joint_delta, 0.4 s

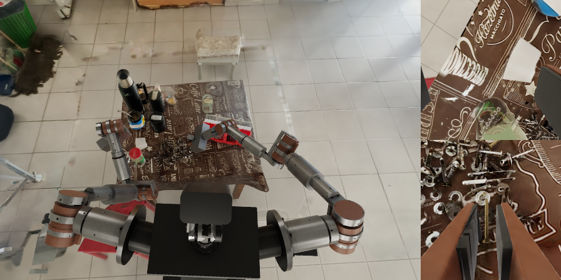R joints -33 99 34 -28 67 48 -51, 521 109 30, 13 55 -82, 99 -13 7, 11. L joints -113 -106 75 -119 24 120 -25, 457 457 130, 27 3 -96, 61 -78 14, 72. Camera -128 -4 1332, 46 0 -89, 3 -100 2

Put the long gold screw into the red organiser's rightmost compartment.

R497503503507502494493499
